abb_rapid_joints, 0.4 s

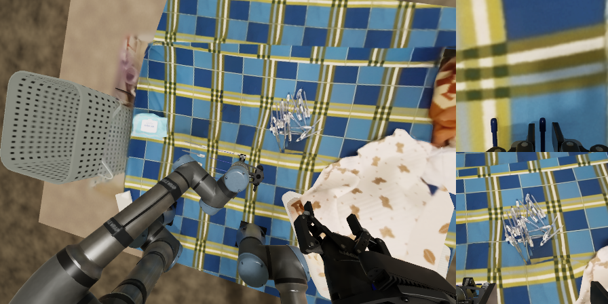R joints -72 -52 -111 -78 80 17, 370 -318 438, 51 -2 -86, -3 -100 0, 88. L joints -120 -107 -121 -41 90 -300, 353 -111 16, 0 0 -100, -100 0 0, 20. Camera 465 -113 781, -7 11 -99, 23 -97 -12
T_ROB_R: MoveAbsJ [-72.4,-52.3,-111.1,-77.7,80.5,16.6], vmax, fine, tool0;
T_ROB_R: g_MoveTo 87.5;
T_ROB_L: MoveAbsJ [-120.2,-107.3,-121.3,-41.4,89.9,-300.3], vmax, fine, tool0;
T_ROB_L: g_MoveTo 19.9;

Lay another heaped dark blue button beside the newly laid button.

T_ROB_R: g_MoveTo 87.6;
T_ROB_L: MoveAbsJ [-119.8,-105.1,-120.1,-44.8,90.1,-298.6], vmax, fine, tool0;
T_ROB_L: g_MoveTo 20.0;
